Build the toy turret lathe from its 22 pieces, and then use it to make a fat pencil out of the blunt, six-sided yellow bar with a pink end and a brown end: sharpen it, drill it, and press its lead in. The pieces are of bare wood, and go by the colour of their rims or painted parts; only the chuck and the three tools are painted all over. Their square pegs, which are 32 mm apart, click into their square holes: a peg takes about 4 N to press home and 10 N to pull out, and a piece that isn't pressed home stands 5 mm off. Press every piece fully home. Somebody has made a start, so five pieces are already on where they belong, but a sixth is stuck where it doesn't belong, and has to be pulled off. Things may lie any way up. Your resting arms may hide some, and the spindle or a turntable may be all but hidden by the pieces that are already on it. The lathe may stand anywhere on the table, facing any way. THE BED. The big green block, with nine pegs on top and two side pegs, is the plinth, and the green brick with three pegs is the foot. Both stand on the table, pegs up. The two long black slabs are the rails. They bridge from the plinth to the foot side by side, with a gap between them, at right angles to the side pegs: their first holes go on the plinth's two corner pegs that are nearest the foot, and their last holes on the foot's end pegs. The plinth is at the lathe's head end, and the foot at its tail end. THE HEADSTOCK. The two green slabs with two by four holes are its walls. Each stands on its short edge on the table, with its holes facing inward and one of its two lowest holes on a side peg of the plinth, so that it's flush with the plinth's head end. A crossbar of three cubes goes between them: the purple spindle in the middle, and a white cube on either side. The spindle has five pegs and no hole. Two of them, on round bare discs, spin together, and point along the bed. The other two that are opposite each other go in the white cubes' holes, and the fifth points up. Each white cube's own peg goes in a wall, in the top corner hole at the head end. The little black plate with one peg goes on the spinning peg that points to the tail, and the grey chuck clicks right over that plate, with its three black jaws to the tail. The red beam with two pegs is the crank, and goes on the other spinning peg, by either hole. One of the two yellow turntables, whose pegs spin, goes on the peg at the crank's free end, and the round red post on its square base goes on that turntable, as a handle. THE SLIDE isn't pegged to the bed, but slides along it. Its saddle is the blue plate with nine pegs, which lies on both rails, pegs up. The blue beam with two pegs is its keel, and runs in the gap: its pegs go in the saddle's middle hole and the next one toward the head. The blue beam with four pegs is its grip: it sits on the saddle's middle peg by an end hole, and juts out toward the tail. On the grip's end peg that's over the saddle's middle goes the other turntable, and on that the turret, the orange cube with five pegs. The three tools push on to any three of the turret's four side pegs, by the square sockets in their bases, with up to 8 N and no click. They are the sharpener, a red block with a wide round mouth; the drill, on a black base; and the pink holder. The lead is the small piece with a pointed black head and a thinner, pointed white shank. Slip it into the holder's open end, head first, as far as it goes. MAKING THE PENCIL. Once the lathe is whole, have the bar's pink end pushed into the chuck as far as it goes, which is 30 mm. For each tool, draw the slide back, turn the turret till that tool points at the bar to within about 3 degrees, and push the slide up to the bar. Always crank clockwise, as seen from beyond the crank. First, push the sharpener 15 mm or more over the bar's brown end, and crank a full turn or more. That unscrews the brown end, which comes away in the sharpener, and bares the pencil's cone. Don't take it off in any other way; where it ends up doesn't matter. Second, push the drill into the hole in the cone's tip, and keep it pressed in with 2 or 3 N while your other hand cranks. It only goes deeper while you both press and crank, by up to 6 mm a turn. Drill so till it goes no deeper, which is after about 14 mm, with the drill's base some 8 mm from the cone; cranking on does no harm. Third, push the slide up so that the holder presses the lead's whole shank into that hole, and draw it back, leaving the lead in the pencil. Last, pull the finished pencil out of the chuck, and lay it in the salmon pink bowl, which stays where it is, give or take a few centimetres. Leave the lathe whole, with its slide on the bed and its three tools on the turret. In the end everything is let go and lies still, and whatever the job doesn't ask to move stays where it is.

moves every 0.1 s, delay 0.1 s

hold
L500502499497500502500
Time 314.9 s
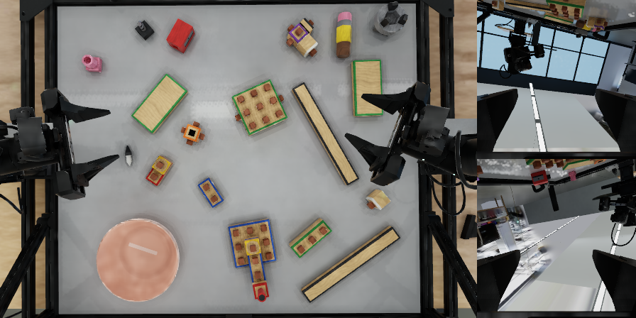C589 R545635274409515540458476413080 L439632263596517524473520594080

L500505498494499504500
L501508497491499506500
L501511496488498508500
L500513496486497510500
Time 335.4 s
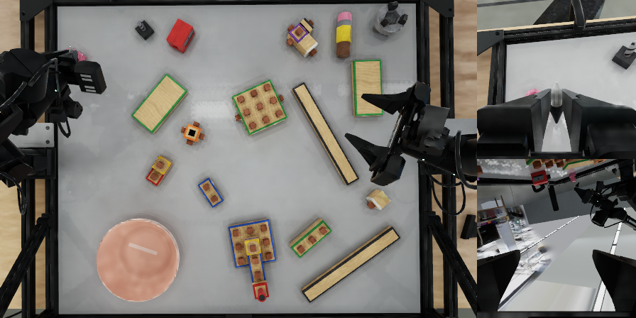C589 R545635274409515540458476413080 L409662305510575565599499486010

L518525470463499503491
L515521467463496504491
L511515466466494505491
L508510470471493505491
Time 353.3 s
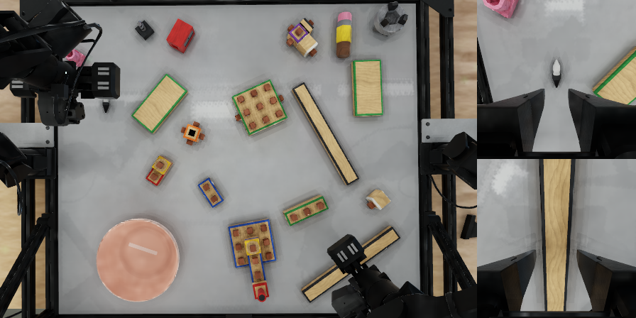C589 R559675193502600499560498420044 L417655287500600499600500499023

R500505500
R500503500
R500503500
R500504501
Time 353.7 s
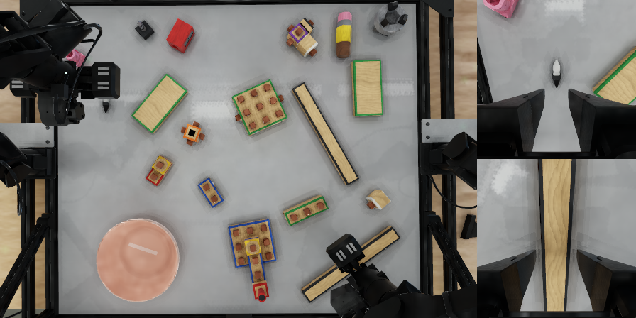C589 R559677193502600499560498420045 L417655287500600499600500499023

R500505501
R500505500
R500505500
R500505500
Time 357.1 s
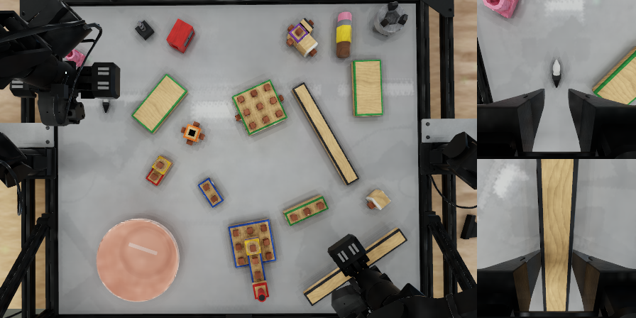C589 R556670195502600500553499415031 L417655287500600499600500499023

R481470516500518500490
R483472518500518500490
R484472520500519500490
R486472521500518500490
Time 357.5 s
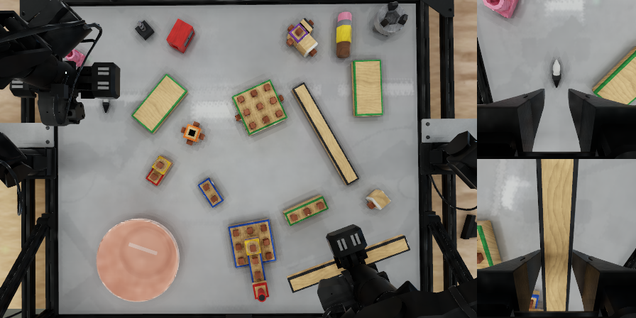C589 R549658202502600499530499405031 L417655287500600499600500499023

R486472522500518500490
R492483514500511500490
R498494504499504500490
hold
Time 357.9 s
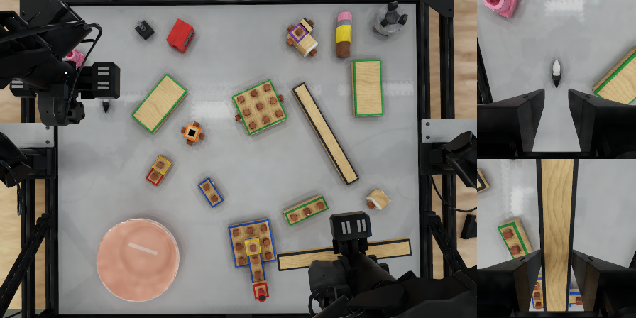C589 R545651207502600499514499401031 L417655287500600499600500499023

hold
hold
hold
R497502505500504500490
R488507516500515500490
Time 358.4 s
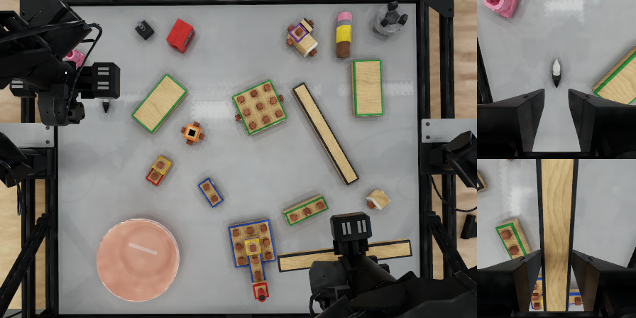C589 R545651207502600499513498401031 L417655287500600499600500499023

R476514533500530500490
R470519550500542500490
R470523562499549500490
R475525569499553500490
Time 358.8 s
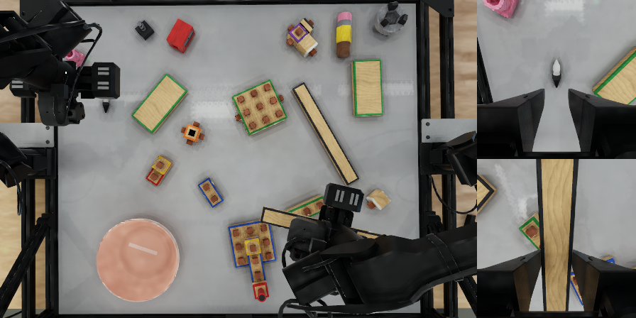C589 R534658226501600498461499408031 L417655287500600499600500499023

R482524570499552500490
R489521564499546500490
R495516551500536500490
R499511531500523500490
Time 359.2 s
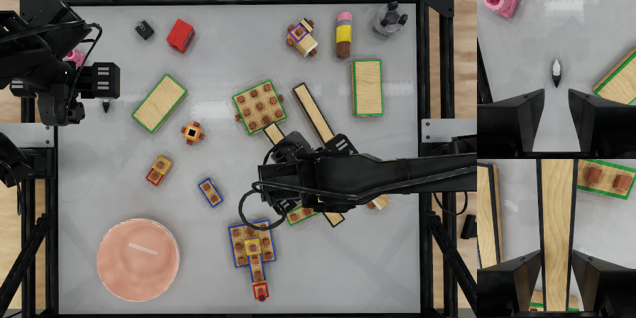C589 R528666251499600498413499450031 L417655287500600499600500499023

R500504512500510500490
R500501502
hold
hold
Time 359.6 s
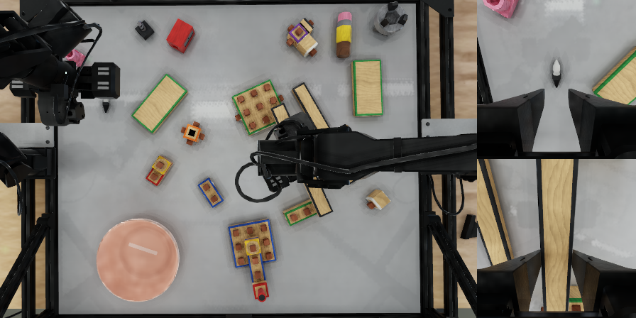C589 R528667254499600498409499458031 L417655287500600499600500499023

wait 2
R500501501
R500502500
R501503501
R501504501
R500503500
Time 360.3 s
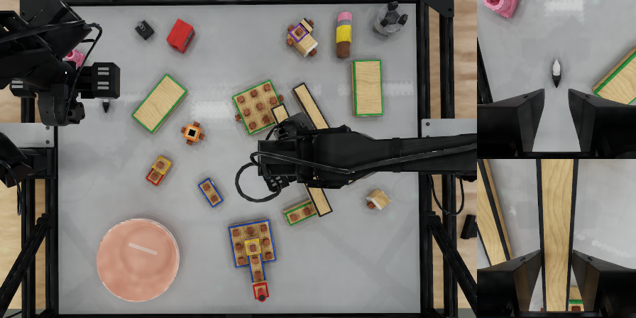C589 R528668254499600498409499458031 L417655287500600499600500499023

R500503500
R500502500
R500502500
hold
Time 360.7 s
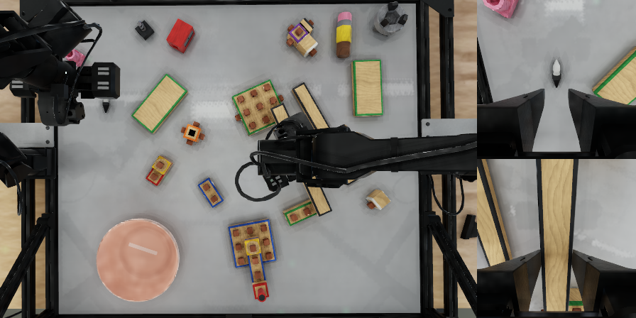C589 R528669254499600498409499458031 L417655287500600499600500499023

hold
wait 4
R501502500
R501503499
R500504500
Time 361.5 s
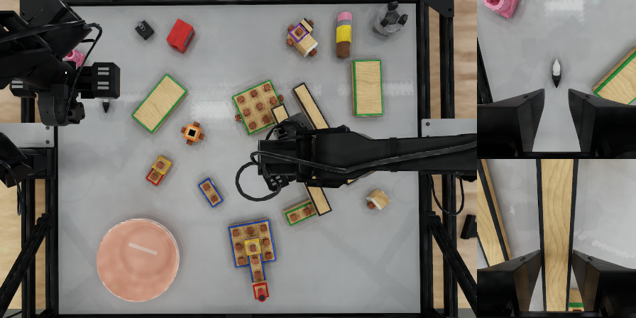C589 R528670254499600498409499458031 L417655287500600500600500499023

R500504500
R501505500
R501506500
R501506500
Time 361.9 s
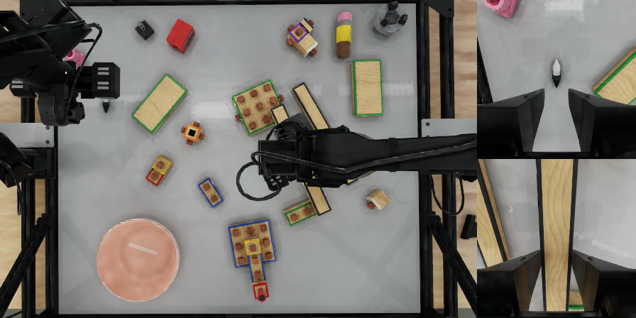C589 R528671254499600498409498458031 L417655287500600500600500499023

R502506500
R502504500
R502503500
R502503500
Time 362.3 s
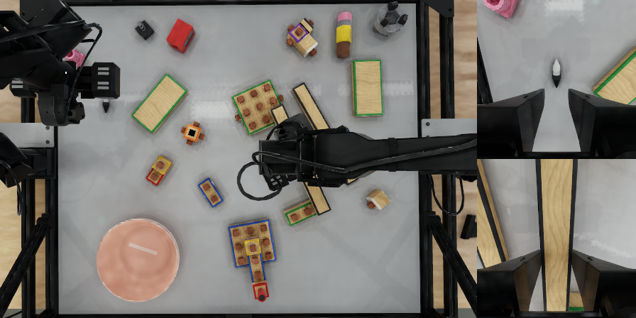C589 R528671254498600498409498458031 L417655287500600500600500499023

R502503500
R502503500
R502503500
R502503500
R502503500
R500500500500500500515
R498497500500500501515
R499487500500500501513
R500476500
R510471512500498500500
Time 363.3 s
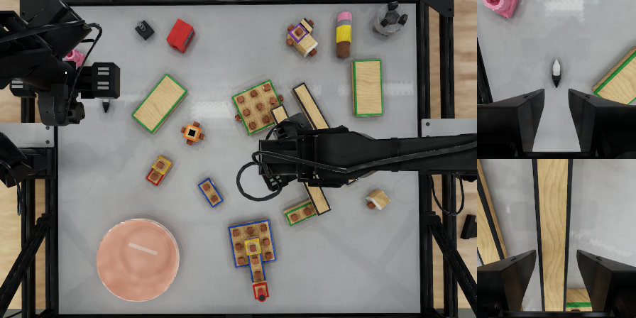C589 R528667254497600498409496458044 L417655287500600500600500499023

R520470524501496499500
R518485522501497499500
R512500512501498500500
R509508508500498500500
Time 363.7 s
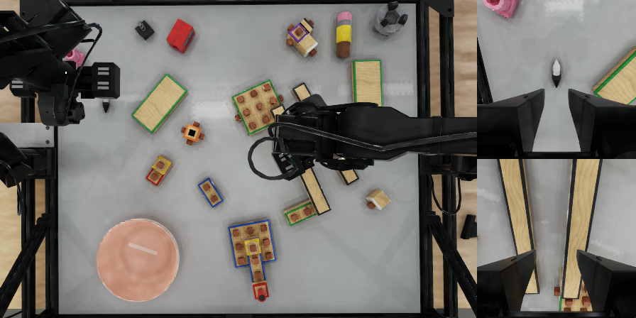C589 R534661261498600499411498454044 L417655287500600500600500499023

R509508509
R510508509500498499500
R509507509
R509506508
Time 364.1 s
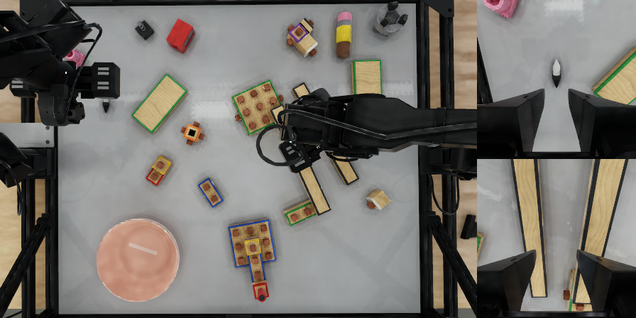C589 R538664265499600499412499452044 L417655287500600500600500499023

R507505506500499500500
R505506504
R503508503
R504508503
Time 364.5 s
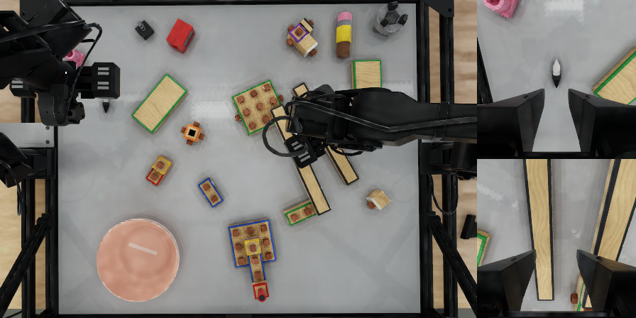C589 R540666267499600499413498451044 L417655287500600500600500499023

R504508502500499500500
R504507502
R503506501
R502505501
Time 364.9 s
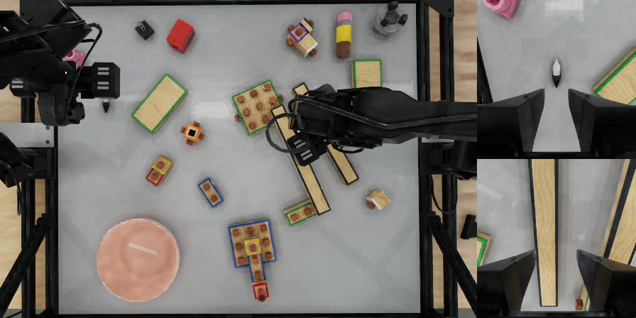C589 R542669268499600499413498450044 L417655287500600500600500499023

R501505501
R502504502
R503505502
R502504501500499500500
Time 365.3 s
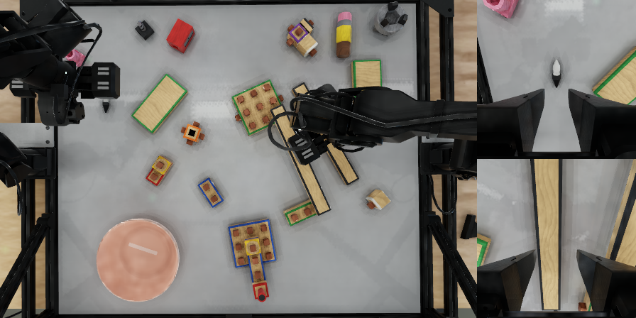C589 R542671268499600499413498451044 L417655287500600500600500499023

R501504501
R502504501
R502504501
R502504501
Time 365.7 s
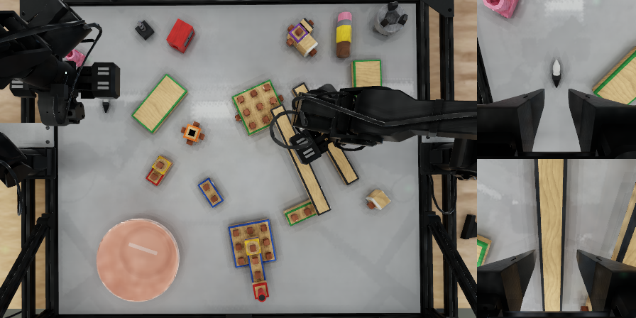C589 R543672269499600499414498450044 L417655287500600500600500499023

R502504501
R502504502
R502505501501499499500
R501503501
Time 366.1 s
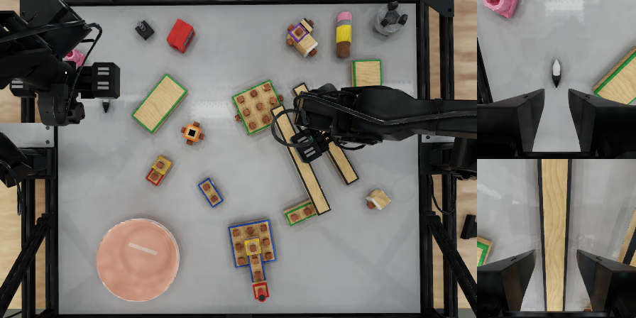C589 R544674269499600498414498450044 L417655287500600500600500499023

hold
hold
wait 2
R501503500
R501505500
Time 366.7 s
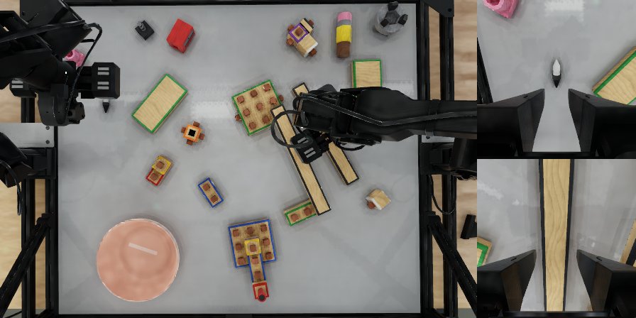C589 R544674269499600499414499449044 L417655287500600500600500499023

R501505500
R500505500
R500503500
R500503499
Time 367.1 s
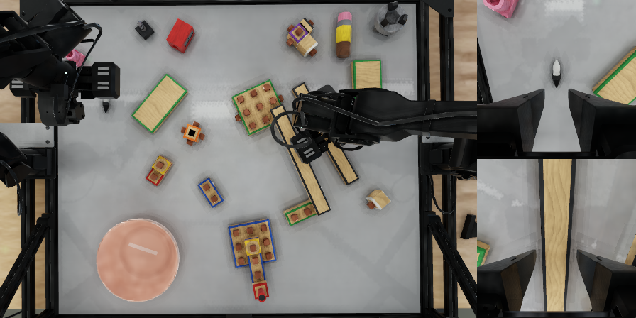C589 R544676269499600499414499449044 L417655287500600500600500499023

R500504500
R500505500
R500505500
R500505500
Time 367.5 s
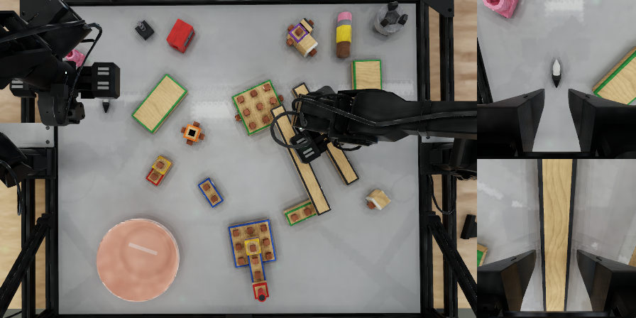C589 R544678269499600499414499449044 L417655287500600500600500499023

R500505500
R500504500
R500504500
R500502500
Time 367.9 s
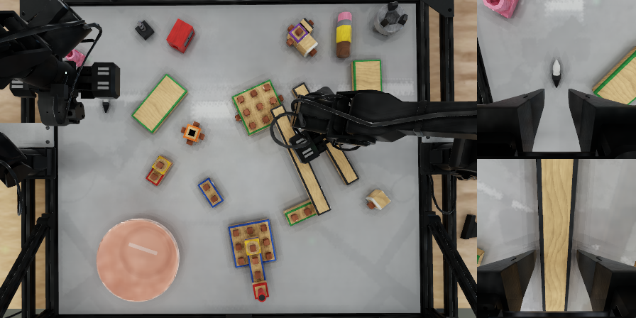C589 R544679269499600499414499449044 L417655287500600500600500499023

hold
R501501500499500500460
R501501500499500500460
R501501499500501500467
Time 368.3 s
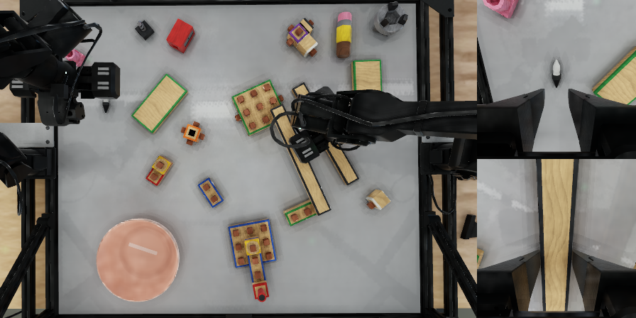C589 R544679269499600499414498449031 L417655287500600500600500499023

R501501499500501500469
R501502500500500499469
R500501500500500499469
hold
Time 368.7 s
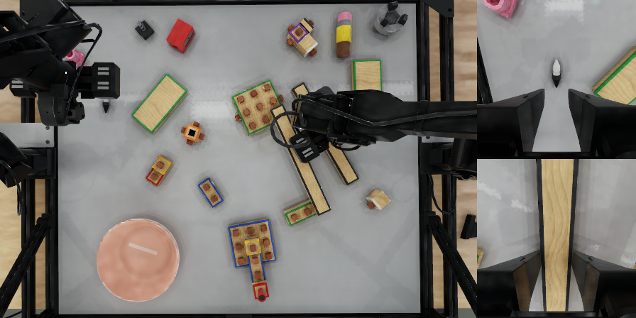C589 R544679269499600499414499449031 L417655287500600500600500499023

hold
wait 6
R501490499
R501478499
R496463499
